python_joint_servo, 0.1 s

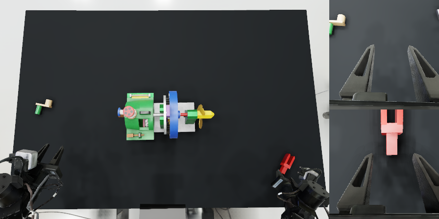R joints -38 64 -6 -22 15 6, 193 -433 37, 46 -27 -85, -52 -85 0, 47. L joints 24 50 -34 -3 -32 10, 296 340 190, 78 -13 -62, -15 -99 1, 39. Camera 325 3 853, 14 0 -99, 0 -100 0
right.servo_j([-0.657, 1.116, -0.113, -0.388, 0.255, 0.110])
right.gripper.move(0.047)
left.servo_j([0.425, 0.880, -0.587, -0.058, -0.558, 0.172])
left.gripper.move(0.039)

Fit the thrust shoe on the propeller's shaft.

right.servo_j([-0.647, 1.153, -0.095, -0.446, 0.247, 0.115])
right.gripper.move(0.032)
